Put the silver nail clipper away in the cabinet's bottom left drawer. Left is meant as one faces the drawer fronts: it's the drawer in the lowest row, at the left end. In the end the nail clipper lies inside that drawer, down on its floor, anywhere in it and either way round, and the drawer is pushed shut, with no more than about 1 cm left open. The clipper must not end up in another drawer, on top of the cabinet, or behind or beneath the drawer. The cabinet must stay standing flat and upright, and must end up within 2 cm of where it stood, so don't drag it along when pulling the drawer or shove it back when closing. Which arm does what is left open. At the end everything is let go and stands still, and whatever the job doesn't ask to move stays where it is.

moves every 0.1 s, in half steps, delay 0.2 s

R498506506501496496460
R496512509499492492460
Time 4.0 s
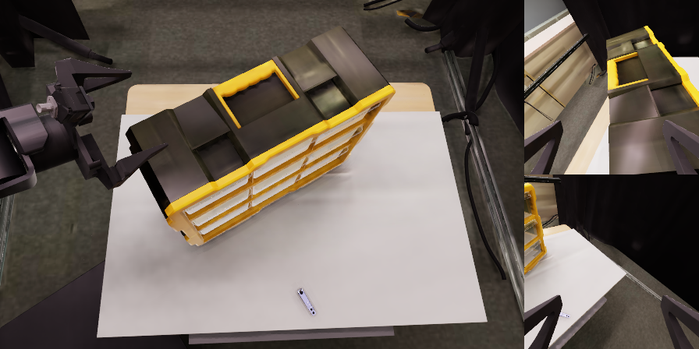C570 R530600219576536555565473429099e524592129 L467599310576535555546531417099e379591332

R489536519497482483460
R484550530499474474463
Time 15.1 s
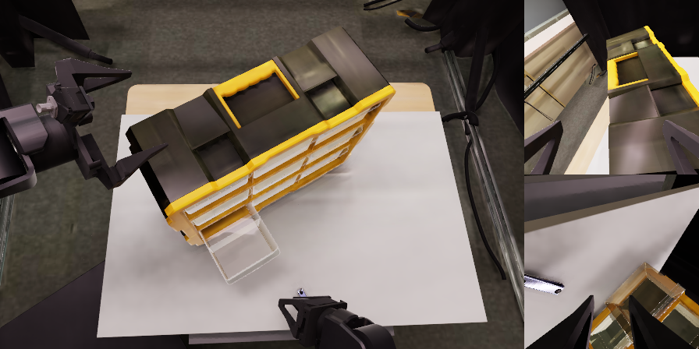C570 R521675251445578529416447485034e529600174 L467599310576535555546531417099e379591332

R523514499488466455500e494482530
R520508500488466455500e494486525
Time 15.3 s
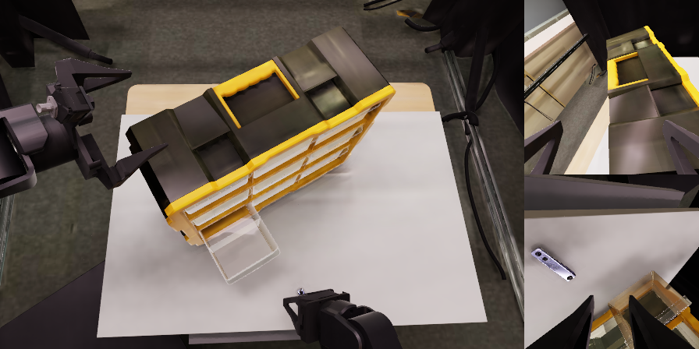C570 R524677249457588519411462476034e529597177 L467599310576535555546531417099e379591332

R513502506492466460500
R507502507490462459500
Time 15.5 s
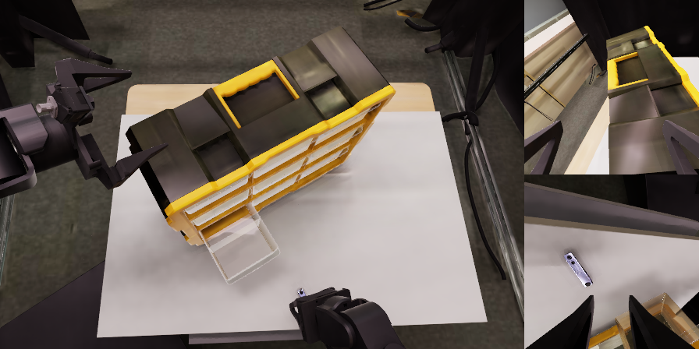C570 R527679248467594513409472470034e528596178 L467599310576535555546531417099e379591332

R503500510491466461500
R500504503492470467500
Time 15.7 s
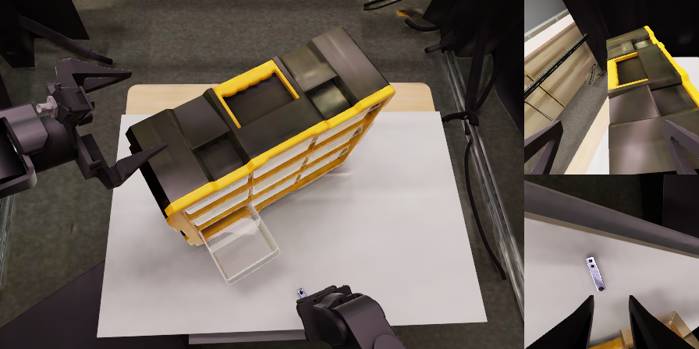C570 R530679248485599505410488458034e527594181 L467599310576535555546531417099e379591332

R498506499492478477500e500504507
R494504501495486487500e502512501
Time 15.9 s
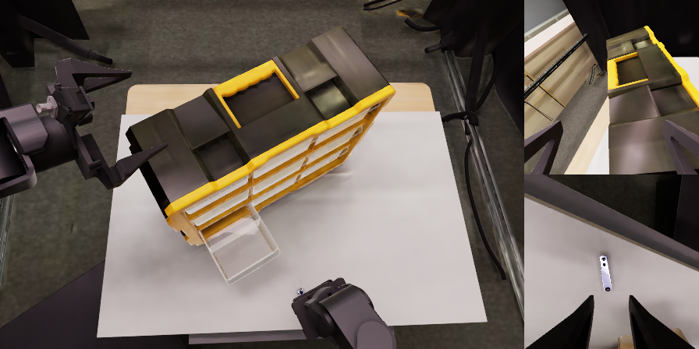C570 R531679248494600502413495451034e527592182 L467599310576535555546531417099e379591332

R491500513503492495500
R489508502
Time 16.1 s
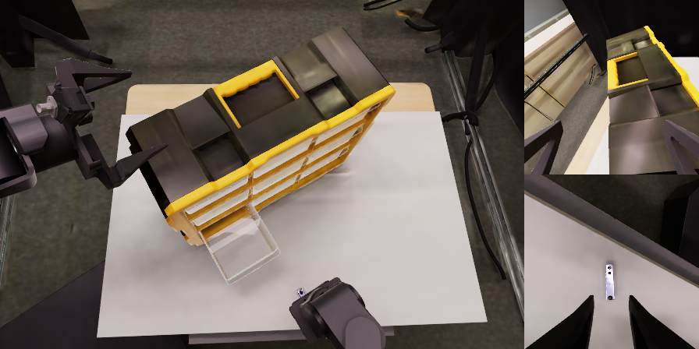C570 R532678248500600500415500448034e527592182 L467599310576535555546531417099e379591332

R492508501
R493506503
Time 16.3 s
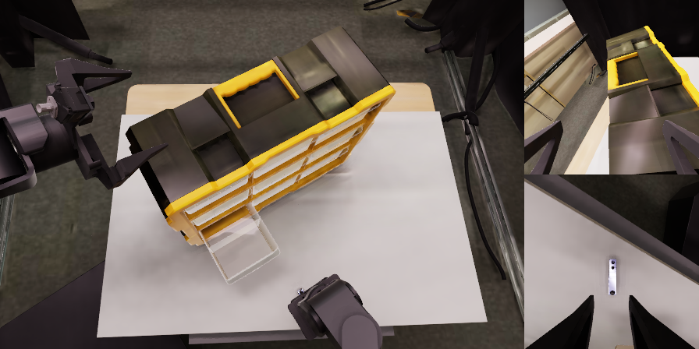C570 R532678248501600500415501447034e527592182 L467599310576535555546531417099e379591332

R493506503
R494506501
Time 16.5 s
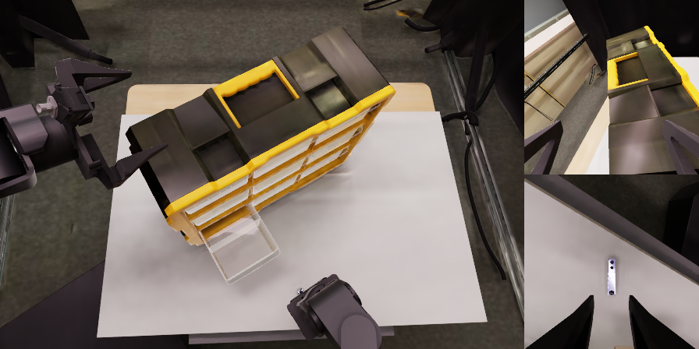C570 R532679248501600500416501446034e527593182 L467599310576535555546531417099e379591332

R494506501
R494502501
R497500500
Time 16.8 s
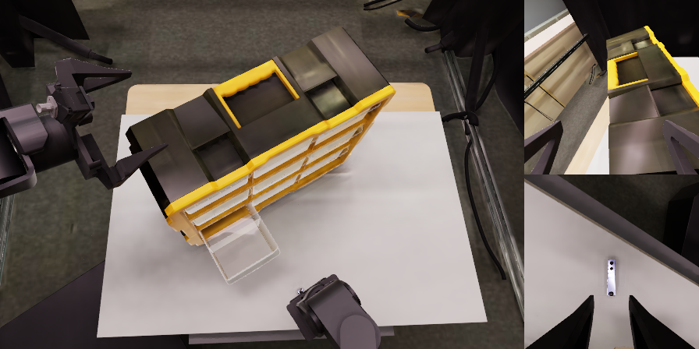C570 R531679248501600500416501446034e527593182 L467599310576535555546531417099e379591332

hold
hold
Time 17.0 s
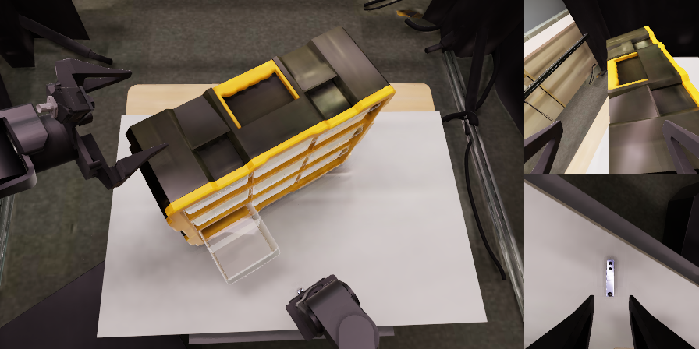C570 R531679248500600500416500446034e527593182 L467599310576535555546531417099e379591332

hold
R499506502
R500510503
R497526505
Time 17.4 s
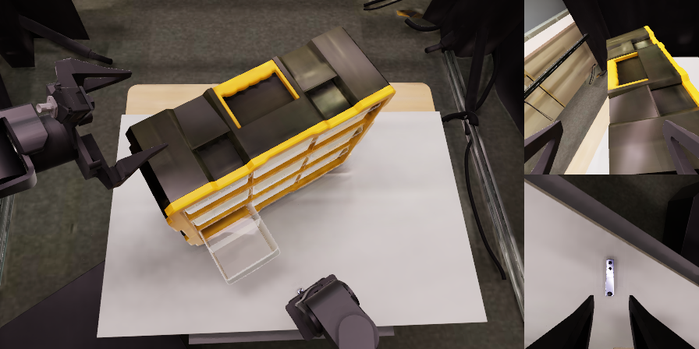C570 R531679248501600500416501446034e527593182 L467599310576535555546531417099e379591332

R497538508
R496544509
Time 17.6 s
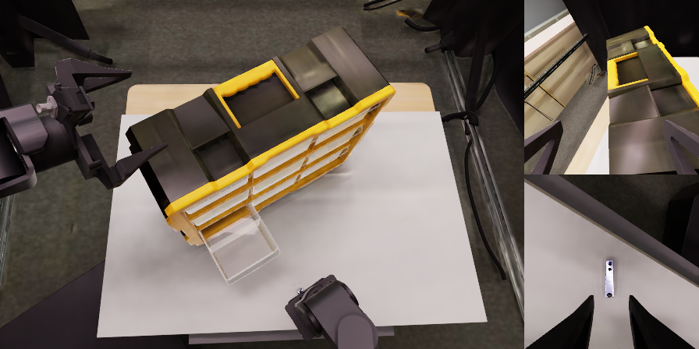C570 R531681248501600501416501445034e527594183 L467599310576535555546531417099e379591332

R501542508497504500500
R508534503
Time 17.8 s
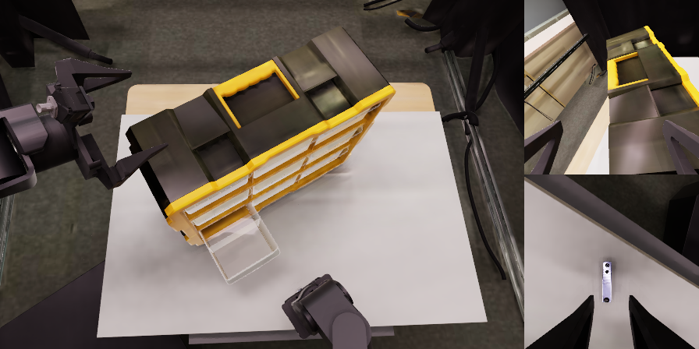C570 R529686249500600501417500445034e527597184 L467599310576535555546531417099e379591332

R509528501e499526504
R507518500e501522498
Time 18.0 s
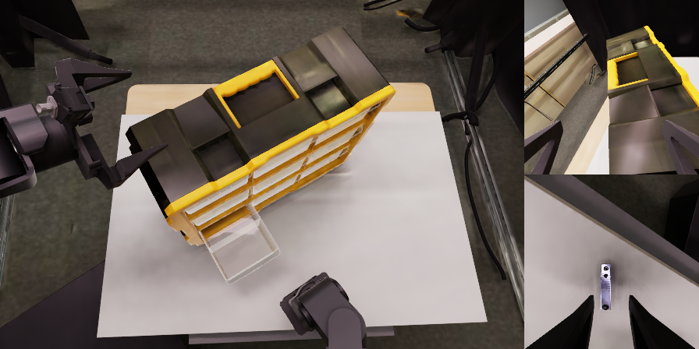C570 R529689250499600501416499446034e527599185 L467599310576535555546531417099e379591332

R503510502
R509500501
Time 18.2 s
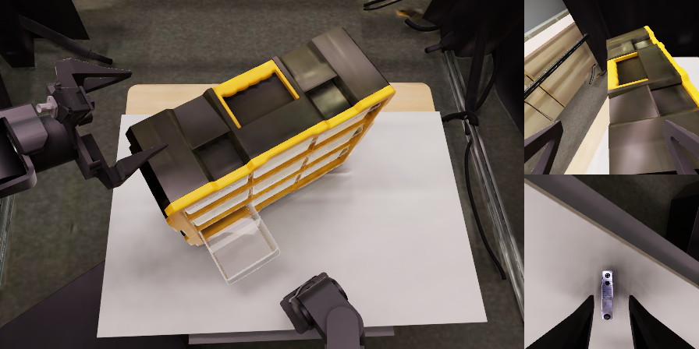C570 R529691250499600500416499446034e527601185 L467599310576535555546531417099e379591332

R510498503
R509498501
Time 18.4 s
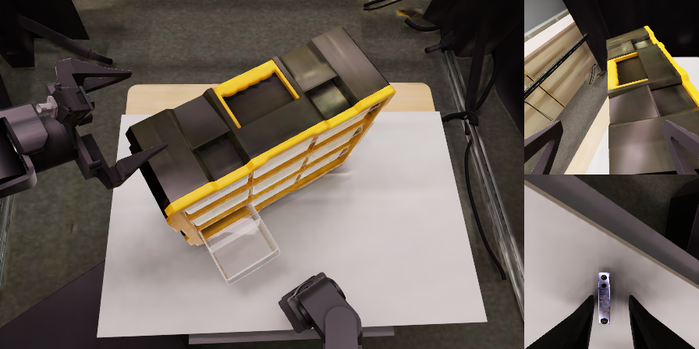C570 R529691250499600500416499446034e527602185 L467599310576535555546531417099e379591332

R507498500
R504498501
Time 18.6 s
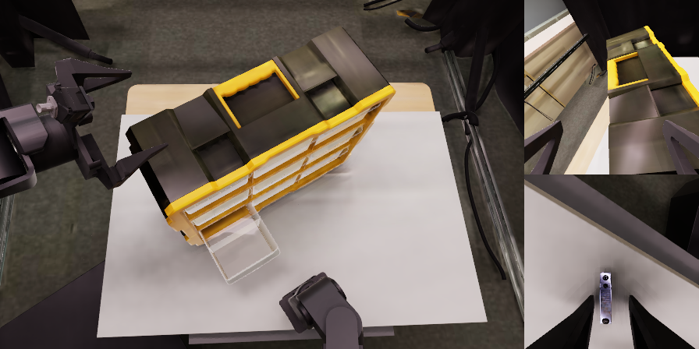C570 R529691250499600500416499446034e527602185 L467599310576535555546531417099e379591332

R504498501
hold
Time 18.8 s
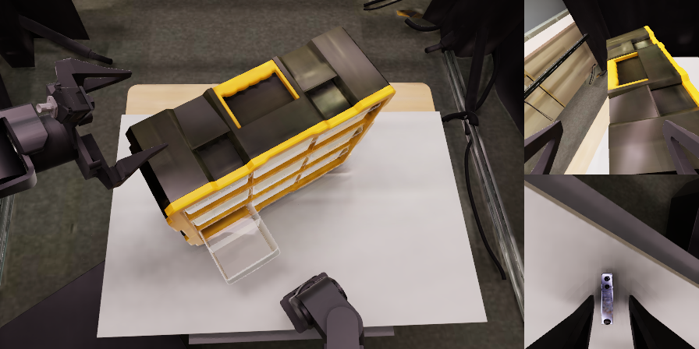C570 R530691250500600500415500447034e527602185 L467599310576535555546531417099e379591332

hold
hold
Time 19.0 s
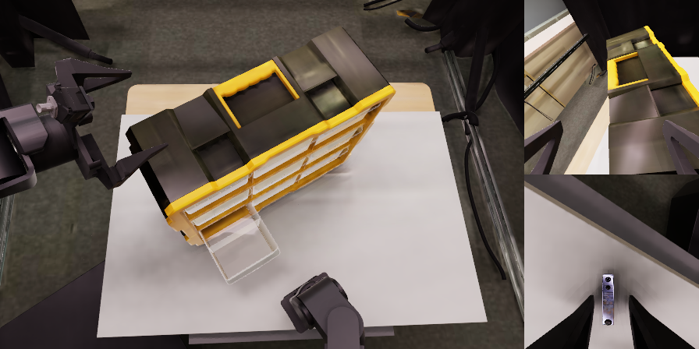C570 R530691250500600500415500447034e527602185 L467599310576535555546531417099e379591332

hold
R499500502501500498465
R499500502500500500465
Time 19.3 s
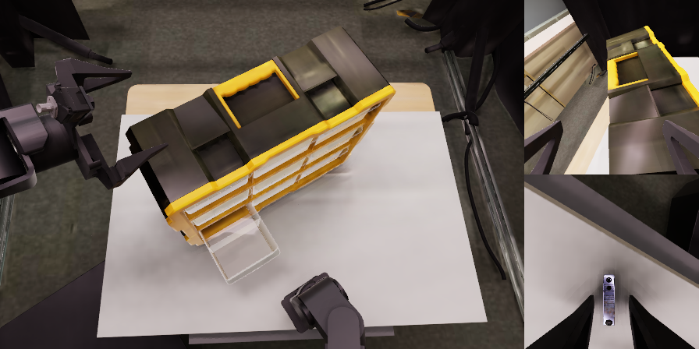C570 R530691250500600500415500447028e527602185 L467599310576535555546531417099e379591332

R497500500500498500480
R497500500500500500492
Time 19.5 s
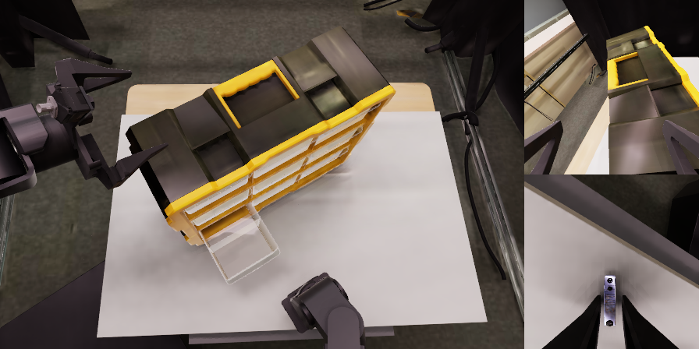C570 R530691250500600500415500447009e527602185 L467599310576535555546531417099e379591332

R497500500500500500492
R497500500500498500492
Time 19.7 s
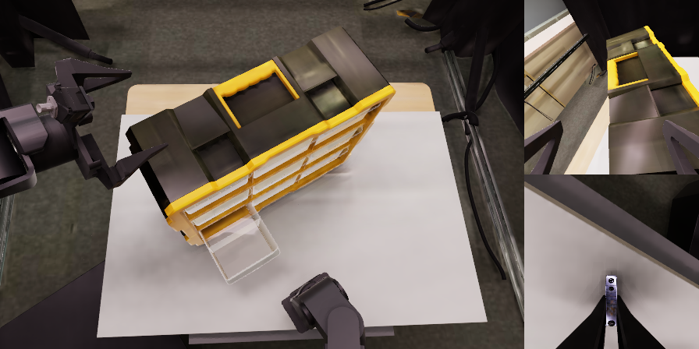C570 R530691250500600500415500447009e527602185 L467599310576535555546531417099e379591332

R497492500
R500484500
R496466502502508501492
R491444506502514501492
R487430511503524502492
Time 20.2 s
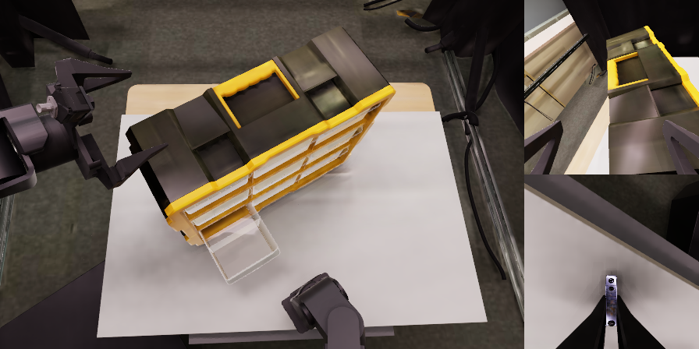C570 R529689250500600499414499450009e527601185 L467599310576535555546531417099e379591332

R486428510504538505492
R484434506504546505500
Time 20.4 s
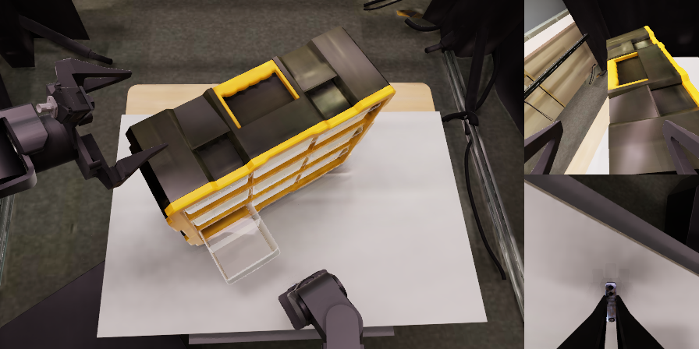C570 R527683252499600499410499456000e527598185 L467599310576535555546531417099e379591332

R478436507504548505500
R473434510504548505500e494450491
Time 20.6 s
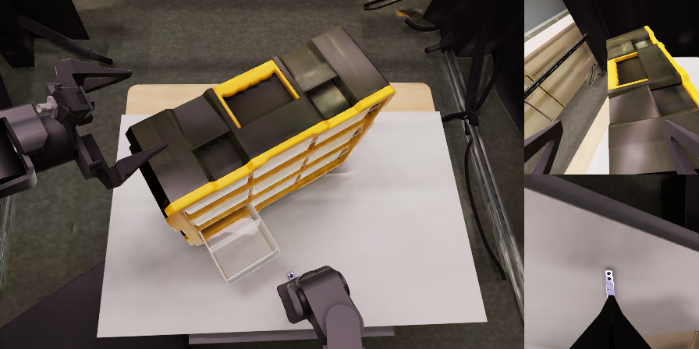C570 R526677254497600500403497474000e527595183 L467599310576535555546531417099e379591332

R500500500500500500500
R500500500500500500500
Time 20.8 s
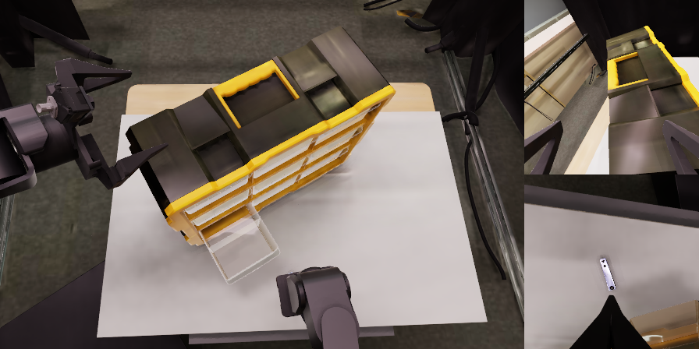C570 R523671256494600503400494494000e527592182 L467599310576535555546531417099e379591332

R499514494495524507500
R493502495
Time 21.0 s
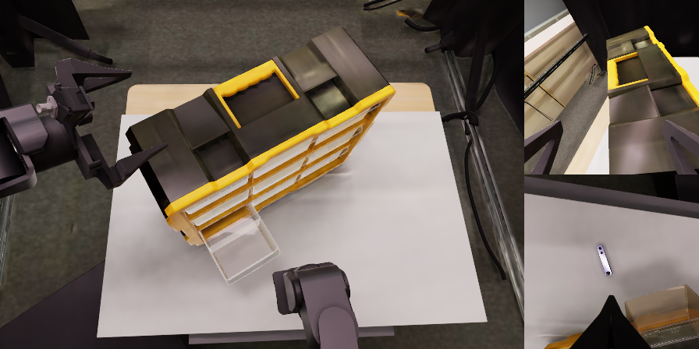C570 R524670256495600504400495492000e526590182 L467599310576535555546531417099e379591332

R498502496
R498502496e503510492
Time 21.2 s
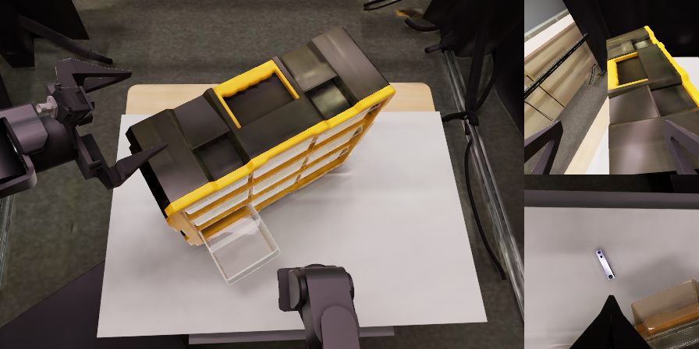C570 R524670256494600504400494495000e527590182 L467599310576535555546531417099e379591332

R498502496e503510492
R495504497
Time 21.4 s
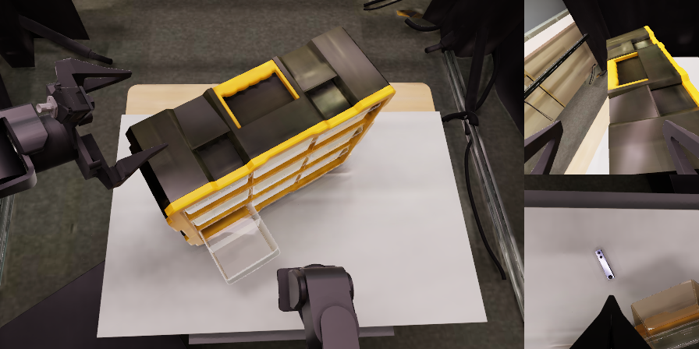C570 R524670256495600503400495495000e527591182 L467599310576535555546531417099e379591332

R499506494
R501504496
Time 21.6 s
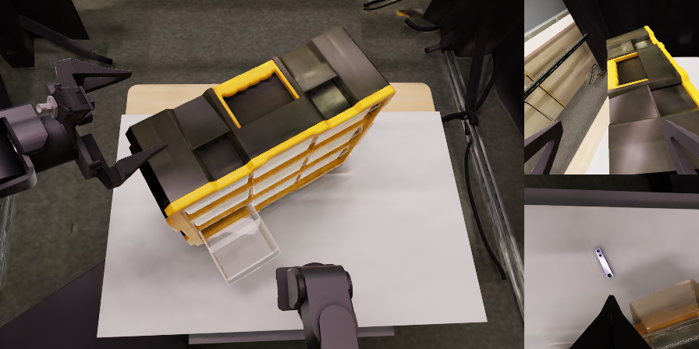C570 R523670257494600504400494494000e527591182 L467599310576535555546531417099e379591332

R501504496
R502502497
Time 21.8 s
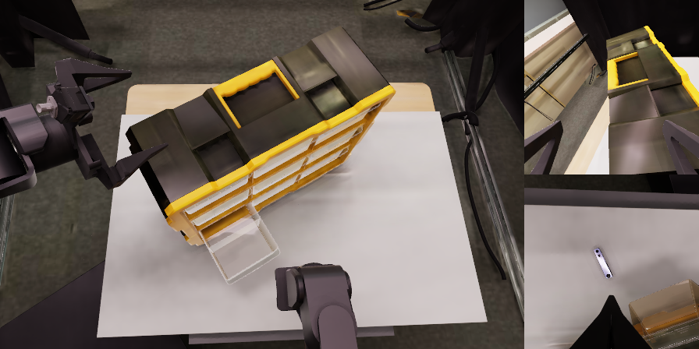C570 R523670256494600503400494494000e527591182 L467599310576535555546531417099e379591332

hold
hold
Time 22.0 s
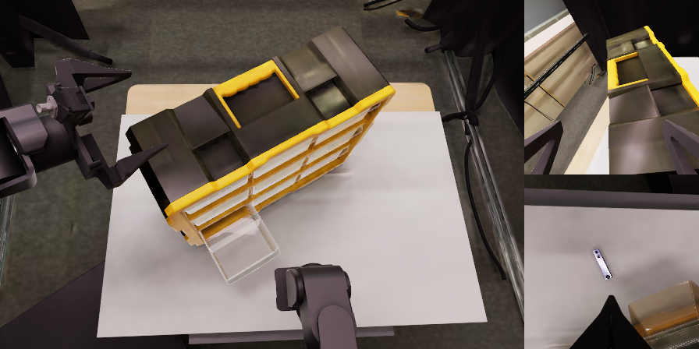C570 R523670256494600503400494494000e527591182 L467599310576535555546531417099e379591332

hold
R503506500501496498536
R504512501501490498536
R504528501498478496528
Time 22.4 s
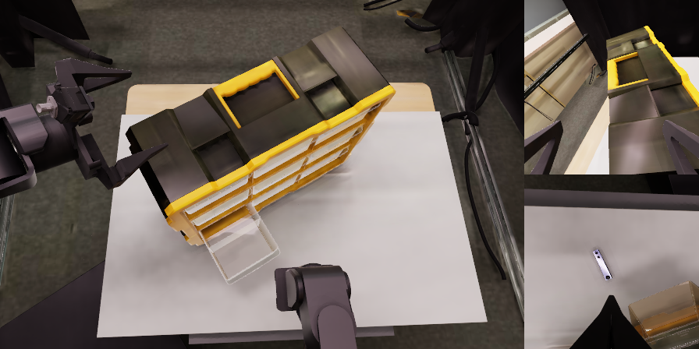C570 R523671256494600503401495491018e527592182 L467599310576535555546531417099e379591332

R510542503497470493508
R514558505496468492500
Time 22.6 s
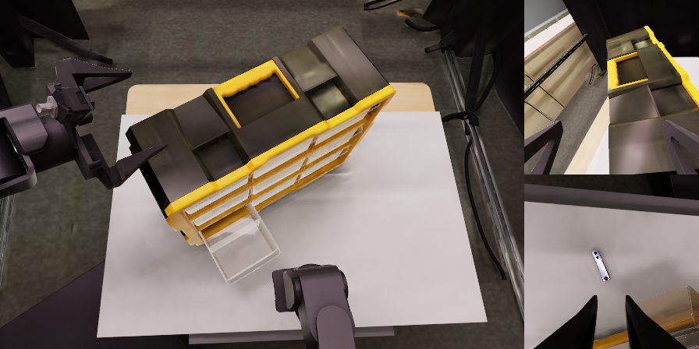C570 R523673256496600503402496480034e527593183 L467599310576535555546531417099e379591332

R507566510496464492500e487522550
R502564511496474495500e488524548
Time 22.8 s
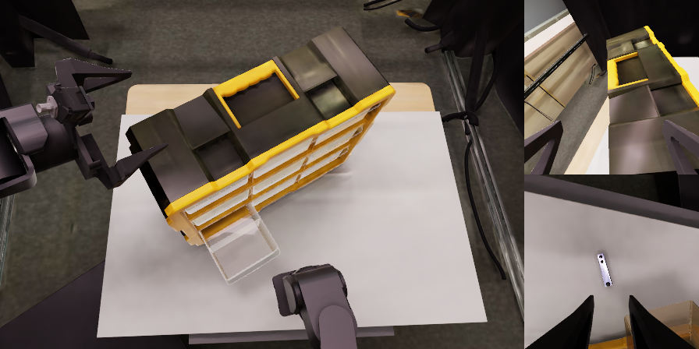C570 R524677256498600502404499471035e527595185 L467599310576535555546531417099e379591332

R507556507495486494500
R507546505497494498500
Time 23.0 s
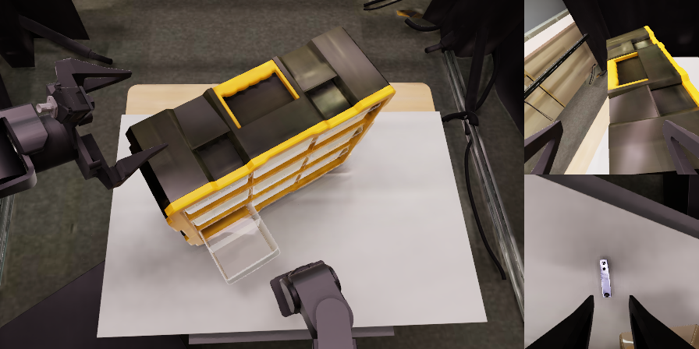C570 R524685257499600501409500460035e526598189 L467599310576535555546531417099e379591332

R502538504
R501522506
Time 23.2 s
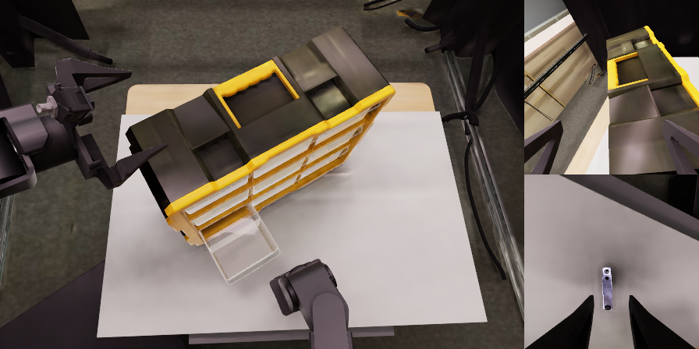C570 R525688256500600501409500458035e525599190 L467599310576535555546531417099e379591332

R500512507
R500506507e498514506
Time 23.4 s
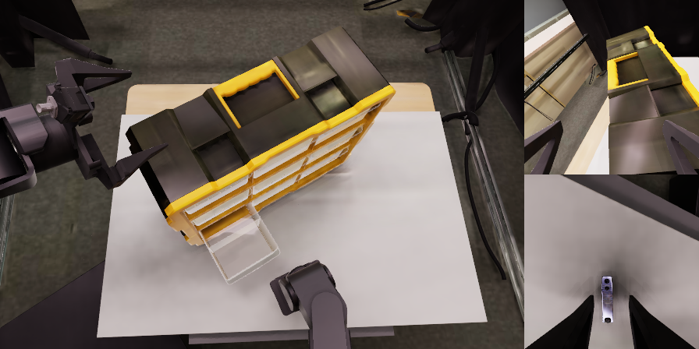C570 R525691256499600501409500459035e525601190 L467599310576535555546531417099e379591332

R500504507e499512504
R496502509
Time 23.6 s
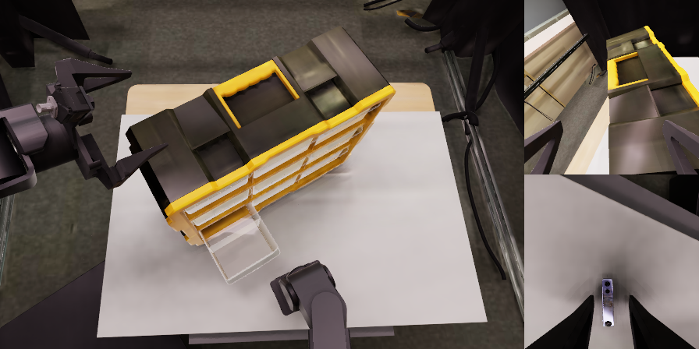C570 R525691256501600500409500458035e525602190 L467599310576535555546531417099e379591332

R500500507
R500500507
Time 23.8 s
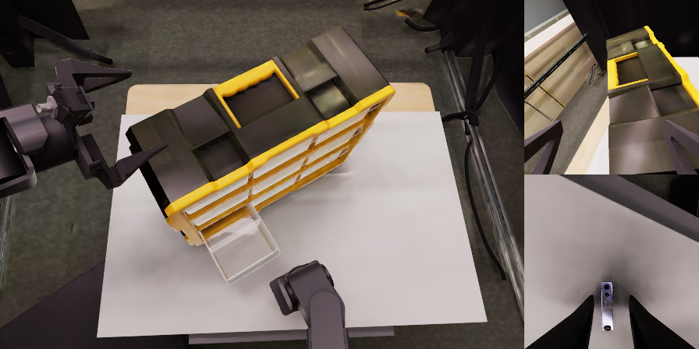C570 R525692256500600500409500458035e525603190 L467599310576535555546531417099e379591332

R498500506
R495500507
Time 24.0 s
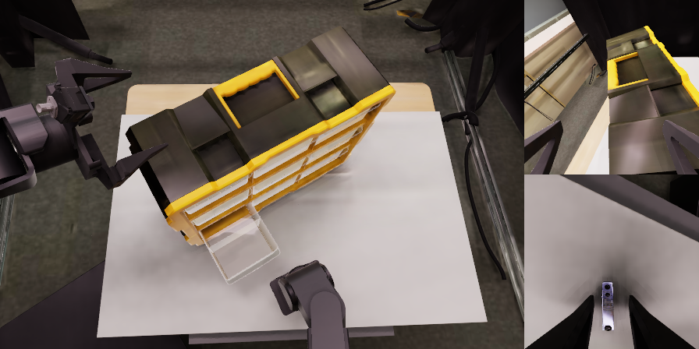C570 R525692256500600500409500458035e525603191 L467599310576535555546531417099e379591332

R495500507
R498500503
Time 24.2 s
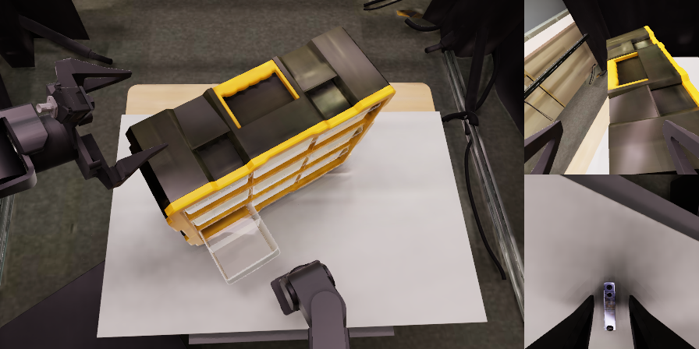C570 R525692257501600500409500458035e525603191 L467599310576535555546531417099e379591332

hold
hold
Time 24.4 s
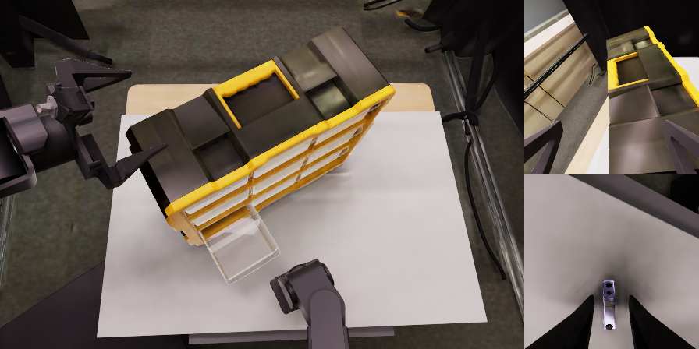C570 R525692257501600500409500458035e525603191 L467599310576535555546531417099e379591332

hold
R498500503500500500492
R499500504500500500492
R499500509500500500495
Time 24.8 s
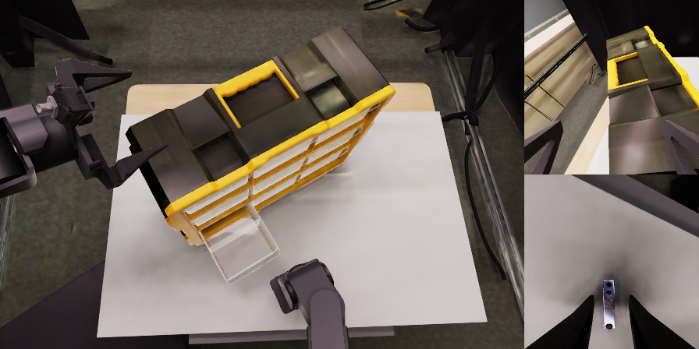C570 R525692257500600500409500458032e525603191 L467599310576535555546531417099e379591332

R500500510
R500500507
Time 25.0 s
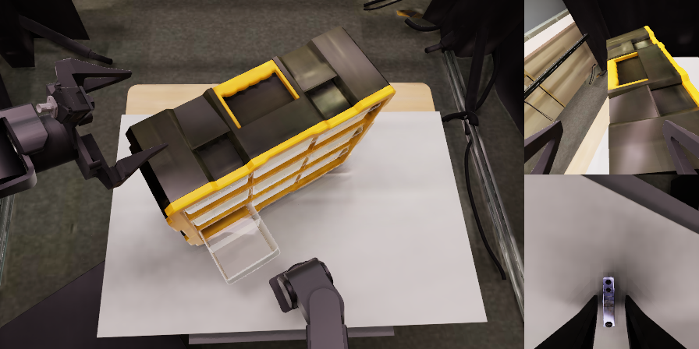C570 R525692258501600500409501458027e525603192 L467599310576535555546531417099e379591332

R499500504
R500500503
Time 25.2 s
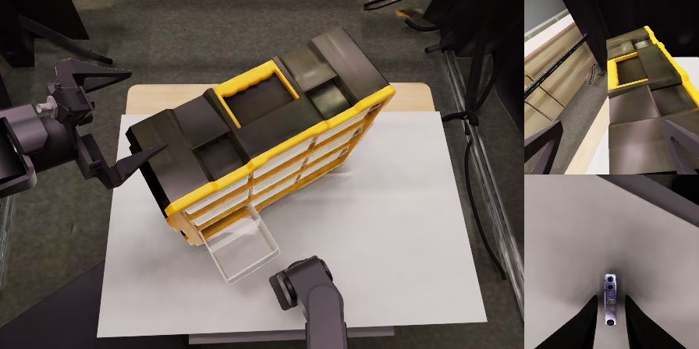C570 R525692259501600500409501458027e524603193 L467599310576535555546531417099e379591332

hold
hold
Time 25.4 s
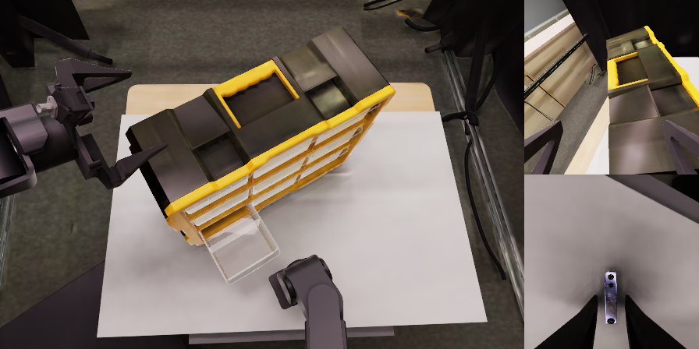C570 R525692259501600500409501458027e524603193 L467599310576535555546531417099e379591332

hold
hold
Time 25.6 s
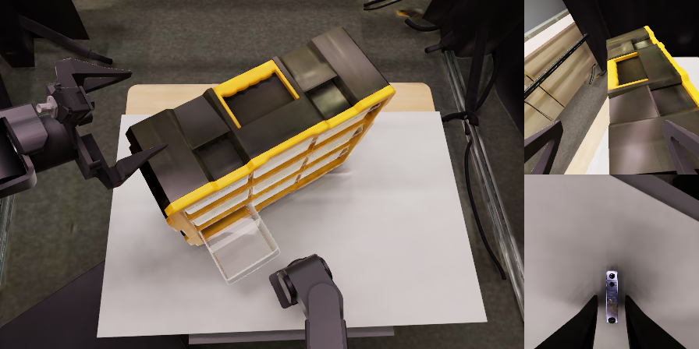C570 R525692259501600500409501458027e524603193 L467599310576535555546531417099e379591332

R501500498500500500473
R500500500500500500473
